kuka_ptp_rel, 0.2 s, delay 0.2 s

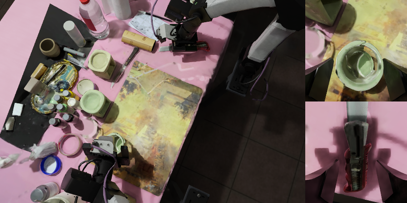R joints 0 94 51 -38 -4 -29, 266 -313 15, 15 8 -99, 49 -87 1, 65. L joints -2 99 53 -13 53 52, 358 181 70, 30 -81 -51, -94 -35 1, 87. Camera 225 130 787, 9 -20 -98, -91 -41 0

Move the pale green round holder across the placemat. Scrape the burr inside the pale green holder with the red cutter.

R: PTP_REL {A1 0.00, A2 -0.10, A3 0.12, A4 -0.22, A5 0.05, A6 0.00}
R: GRIP(61.3)
L: PTP_REL {A1 0.04, A2 0.13, A3 0.10, A4 -0.03, A5 0.04, A6 0.39}
L: GRIP(83.1)
